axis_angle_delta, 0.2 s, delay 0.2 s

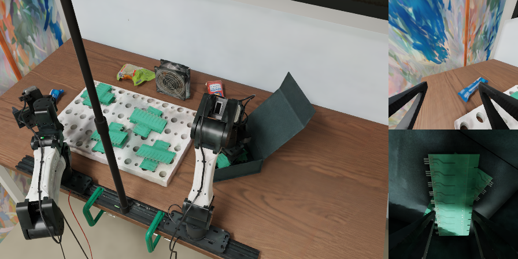R 321 -234 24, 4 -2 -100, -45 -89 0, 64. L 121 445 207, 36 93 -6, 93 -36 -6, 91. Camera -445 -429 1050, 61 26 -75, 40 -92 1

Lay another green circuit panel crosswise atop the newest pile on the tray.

right position: 0.2 0.0 1.5; rotation: -0.11 -0.99 -0.08 0.5; gripper: 4.8
left rotation: 0.19 -0.96 -0.18 0.1; gripper: 9.1
